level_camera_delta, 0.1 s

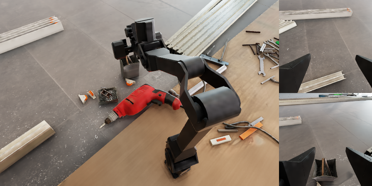R -29 452 587, -32 39 86, 94 0 35, 60. L -445 356 262, -34 64 69, 89 -1 46, 86. Camera 651, 0 81 59, 100 0 0

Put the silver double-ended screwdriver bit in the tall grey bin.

done
